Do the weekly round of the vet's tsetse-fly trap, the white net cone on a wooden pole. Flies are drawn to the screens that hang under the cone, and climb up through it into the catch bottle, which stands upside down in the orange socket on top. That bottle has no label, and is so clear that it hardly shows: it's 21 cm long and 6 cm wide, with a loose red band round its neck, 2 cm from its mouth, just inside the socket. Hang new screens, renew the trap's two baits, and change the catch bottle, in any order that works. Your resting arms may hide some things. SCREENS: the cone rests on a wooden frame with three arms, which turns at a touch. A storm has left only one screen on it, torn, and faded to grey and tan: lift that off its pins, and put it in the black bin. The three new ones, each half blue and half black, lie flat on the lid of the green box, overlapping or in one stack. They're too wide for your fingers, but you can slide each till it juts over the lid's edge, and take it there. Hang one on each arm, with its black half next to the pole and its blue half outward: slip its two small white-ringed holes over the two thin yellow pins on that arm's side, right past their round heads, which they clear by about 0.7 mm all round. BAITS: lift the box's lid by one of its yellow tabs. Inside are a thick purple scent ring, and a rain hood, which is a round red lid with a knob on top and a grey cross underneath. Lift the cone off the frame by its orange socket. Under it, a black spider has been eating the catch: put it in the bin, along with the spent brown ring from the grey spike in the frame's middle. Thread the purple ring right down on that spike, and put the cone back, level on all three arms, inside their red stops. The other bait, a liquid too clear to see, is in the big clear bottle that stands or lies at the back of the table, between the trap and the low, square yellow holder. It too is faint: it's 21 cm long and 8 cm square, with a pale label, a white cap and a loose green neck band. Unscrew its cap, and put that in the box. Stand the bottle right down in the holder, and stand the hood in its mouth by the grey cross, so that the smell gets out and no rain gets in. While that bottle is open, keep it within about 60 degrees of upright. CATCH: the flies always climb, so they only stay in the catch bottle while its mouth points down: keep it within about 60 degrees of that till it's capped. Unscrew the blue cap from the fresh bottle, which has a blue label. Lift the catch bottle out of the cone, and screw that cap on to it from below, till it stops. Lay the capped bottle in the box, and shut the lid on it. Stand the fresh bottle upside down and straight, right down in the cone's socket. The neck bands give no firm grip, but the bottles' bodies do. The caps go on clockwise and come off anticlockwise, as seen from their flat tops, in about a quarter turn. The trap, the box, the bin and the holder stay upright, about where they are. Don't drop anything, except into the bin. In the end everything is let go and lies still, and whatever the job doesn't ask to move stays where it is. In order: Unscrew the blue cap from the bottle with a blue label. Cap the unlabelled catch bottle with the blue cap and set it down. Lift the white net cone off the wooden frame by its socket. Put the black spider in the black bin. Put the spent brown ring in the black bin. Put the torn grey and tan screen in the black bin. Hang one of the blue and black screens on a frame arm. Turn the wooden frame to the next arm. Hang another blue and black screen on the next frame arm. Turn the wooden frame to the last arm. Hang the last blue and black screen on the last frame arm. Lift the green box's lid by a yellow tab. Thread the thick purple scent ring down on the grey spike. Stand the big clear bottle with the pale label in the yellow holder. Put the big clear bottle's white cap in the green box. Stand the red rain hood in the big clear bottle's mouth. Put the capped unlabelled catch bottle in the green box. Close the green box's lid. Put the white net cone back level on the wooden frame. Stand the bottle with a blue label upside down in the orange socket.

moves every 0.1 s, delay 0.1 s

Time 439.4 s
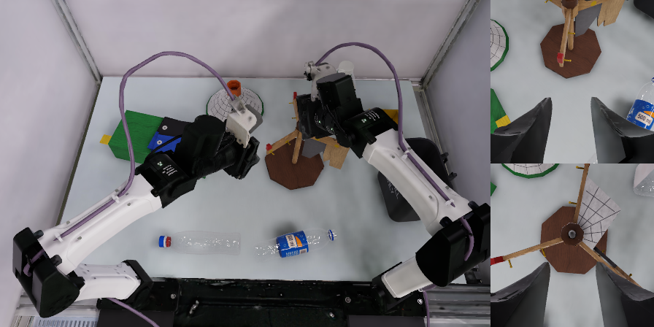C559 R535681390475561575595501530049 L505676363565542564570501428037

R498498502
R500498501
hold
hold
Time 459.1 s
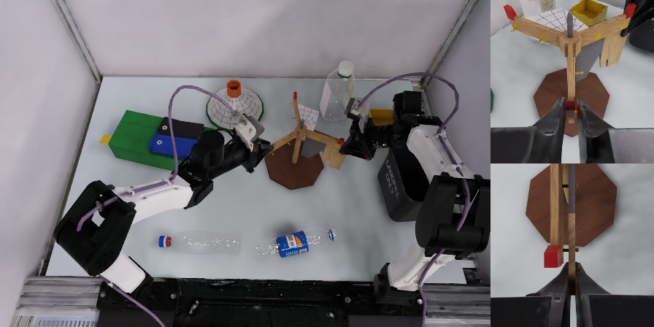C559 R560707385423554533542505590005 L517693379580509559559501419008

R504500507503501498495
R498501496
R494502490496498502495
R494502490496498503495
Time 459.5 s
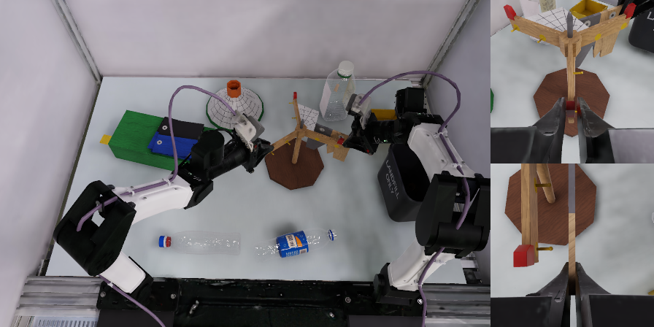C559 R563706390426555539544496589005 L517693379580509559559501419008

R494502490496498503495
R504504501491511498495 L500500500499499499539
R512507512487524494495 L500500500499499499539
R517505526486532490495 L500500500499499499533
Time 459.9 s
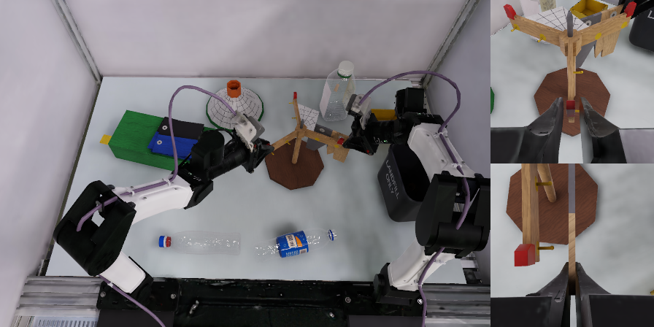C559 R563707389428557539547499588005 L517694379580510559559502419028

R518500538489535488495 L500497501
R513495541494530489495 L500496501
R511494538497525491495 L501496501
R508496525499517494495 L500496501
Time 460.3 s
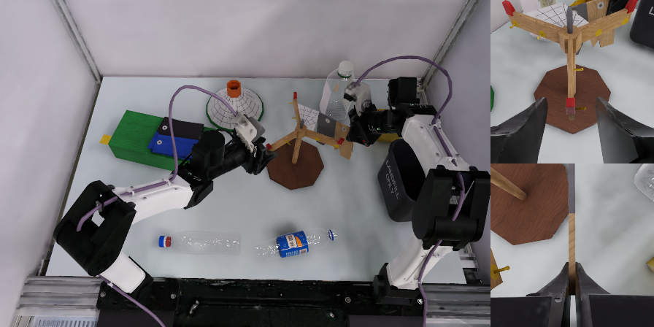C559 R567708398446569548569503573005 L517694379580511558559502419046

R506496517500511497495 L500496501
R509485502498509498495 L490498491497499498500
R512471494496508498495 L479499482494499498500
R517446490499508498495 L465498480488496495500
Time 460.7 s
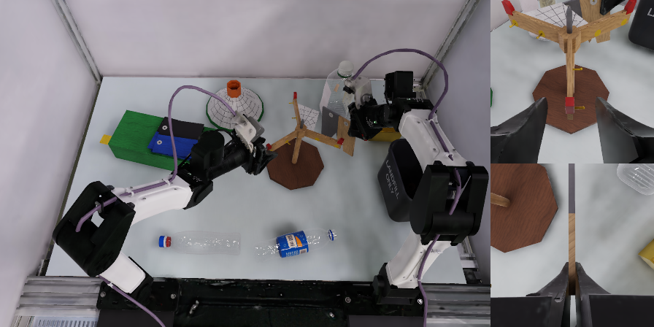C559 R568707401453572551575503566005 L516694378580511559559500419046

R521428488502509498495 L458498483481492493500
R523422481503510498495 L449501498472485489510
R522421473504510497495 L445507507464480485510
R521427462503510498495 L438516514460475483514
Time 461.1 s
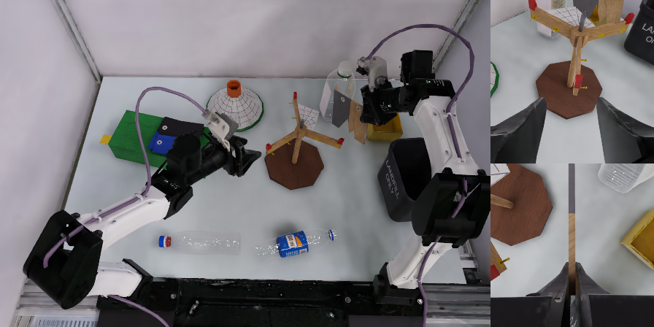C559 R573689401457571556579500561005 L503686375575509566566485427051

R520435453501510498495 L434522517458473482508
R524439445500513498495 L430527517458470481513
R527439440501515498495 L427529517459469480508
R531445435504518499495 L428532513461468479513
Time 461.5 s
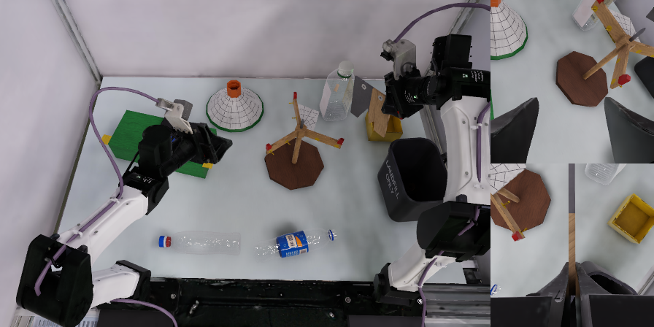C559 R579668390463569562584496555005 L481688383556523580577451460066

R534451432506521500495 L430533511463467478508
R538474433507525501495 L438535506465468477513
R540493439507527503495 L443537503466468476508
R548525454505528505495 L453541500467469475512
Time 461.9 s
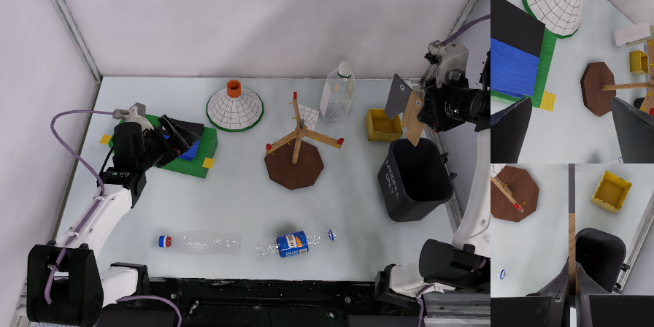C559 R590654371477563574593492536005 L459697388533542585571430507081

R557541473506528506495 L460543499468470475507
R549551494506521505495 L472545496469471475506
R538553505507514504495 L479547494469472475500
R518546510506506502495 L486545493473476479500
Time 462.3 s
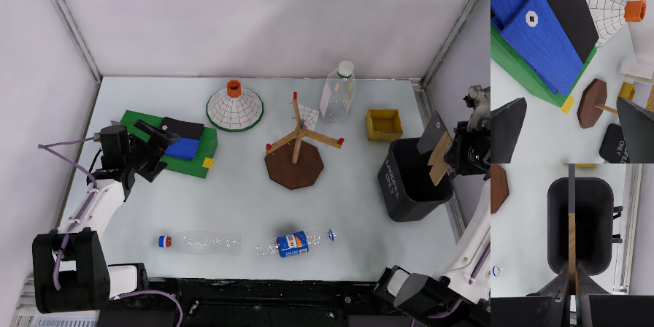C559 R606669357495564576600499507005 L446708389521559578545423546090

R506539508506502501495 L489542491476480483500
R503518508507501499495 L492530492483487490500
R503504508507500498495 L494522493488492494500
R504494509507501498495 L495517493491495497500
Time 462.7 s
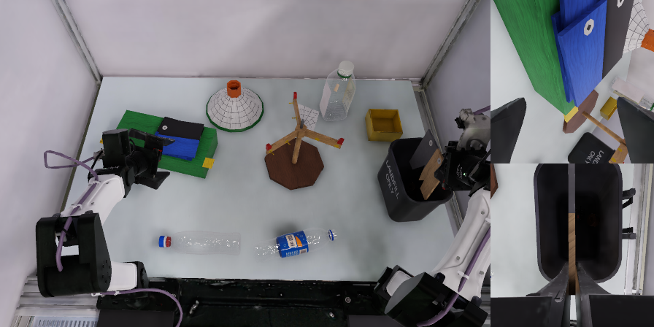C559 R607683357495565576600502505005 L444716389519569570524428565090

R504494508506501499495 L496516494493497499500
R503495506505501499495 L496516493493498500500
R503496505504501499495 L496516493493498500500
R502498504503501500495 L496514493494499500500
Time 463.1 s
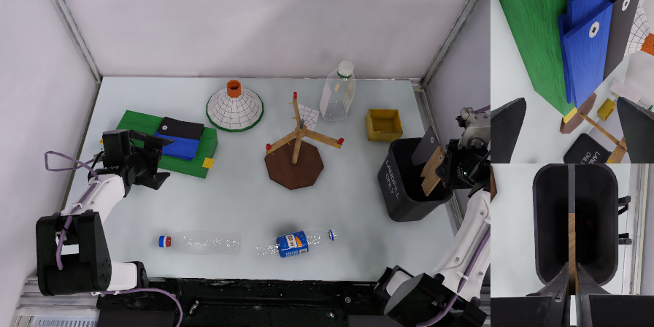C559 R608682358496562578600501505005 L443717389519570569521429567090

R501499502 L497510495495499500500
L499506496
L500502498
hold
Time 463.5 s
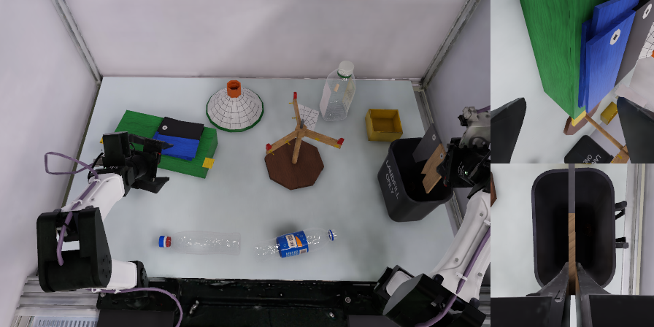C559 R608681359496561580600501504005 L442720388518574565520432571090

hold
hold
hold
R500501500500500500530 L504500512502500500500
R500501500500500500530 L507501523
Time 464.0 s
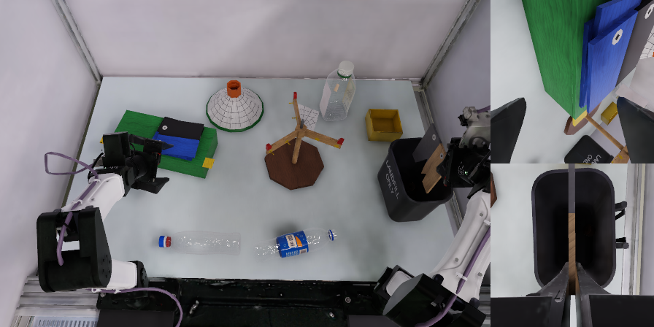C559 R608681359496560580600501504007 L442720387518574565520433571090

R500501500500500500526 L509503531
L511497539504501500500
L508486535507501501500
L504483527508500501500
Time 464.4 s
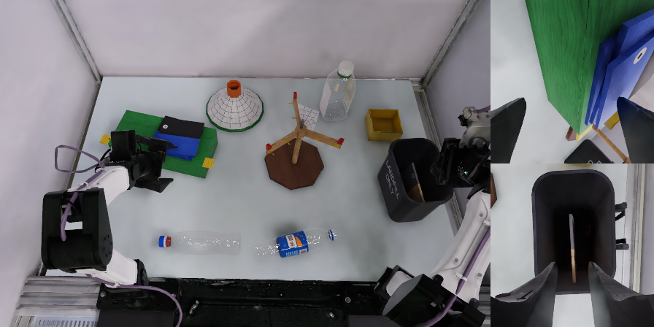C559 R608681359496560580600501504034 L444726392518577561520437575090

L502483518507500501500
L501484515507500500500
R499493498499500500500 L502484515507500500500
R498486496498500501500 L502484515507500500500
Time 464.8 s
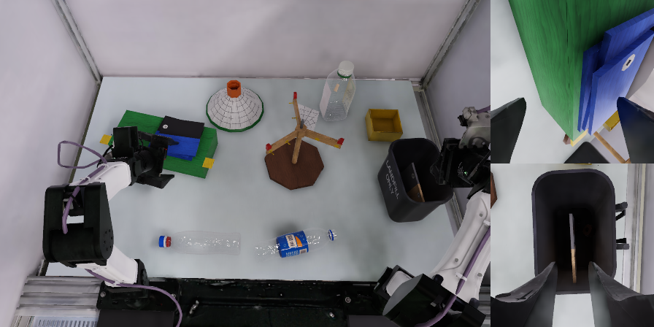C559 R608681359496560580600501504034 L444726394518577561520436574090

R499478498499500500500 L502485514506500500500
R500471500 L502489510504500500500
R500479500 L501494505
R499490498
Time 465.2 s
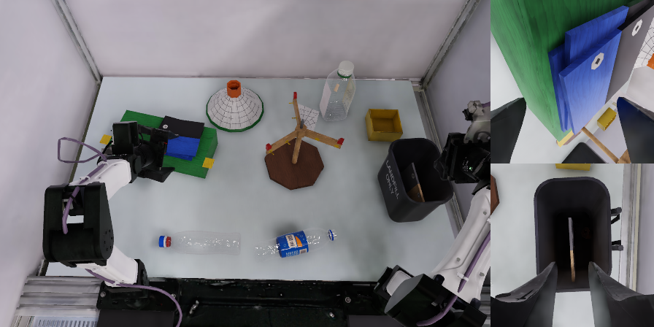C559 R608675360497559581600500504034 L445722397518573566520432571090

R498498496 L500502498
R498499496 L500502498
R499498497 L500502498
R499497498 L500502498
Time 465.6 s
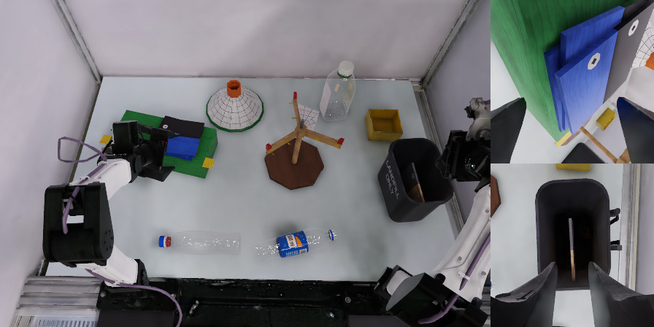C559 R608675359496560580600500504034 L445722398518573566520432570090

R499497499 L500502498
R500497499 L500502498
L500502498
L500502498
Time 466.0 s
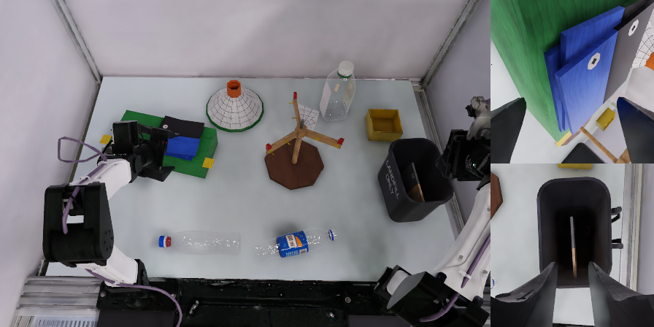C559 R608674359496561579600501504034 L445722398518573566520432570090

L500501498
L500501499
L500501498
L500501499
R490498517508488499500 L500507501501500500500
R480497534515476500500 L500512503502500500500
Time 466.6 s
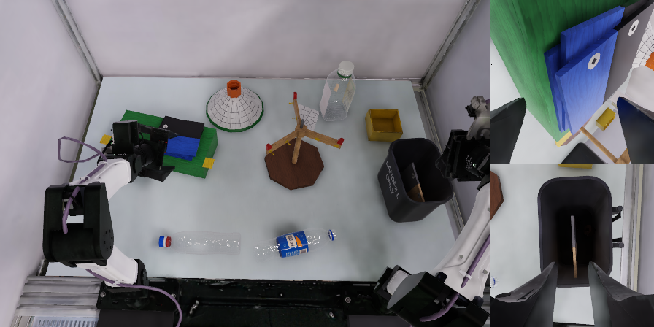C559 R608674359495561579600502504034 L445722398518573566520432570090

R466504548519465503508 L499517502
R454514554521457507508 L499521499
R445521550521454509511 L498521496
R441520543523453511506 L497519496
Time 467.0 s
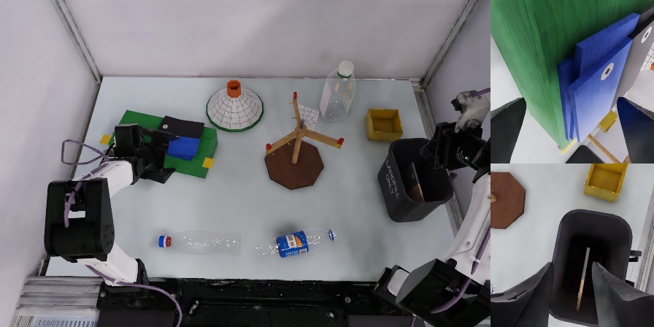C559 R600676370470550581595504532042 L445726398518573566520432570090

R438515533526454512508 L497519493501500500500
R436513524527455513505 L498522488499501500500
R437514512526458514500 L496521481497501500500
R439515504524460516500 L495521475495501500500
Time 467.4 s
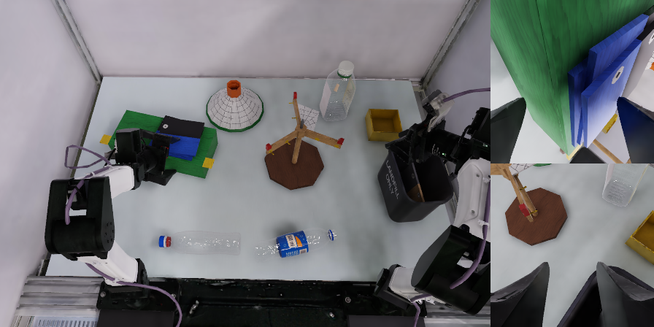C559 R584684379434531569573505568051 L445727398518570570520428567091

R448515497518467515500 L493521469493501500500
R456515492514473514500 L493520464492501501500
R470509491510482510500 L493520462491501501500
R480503490507488507500 L494520462491501501500
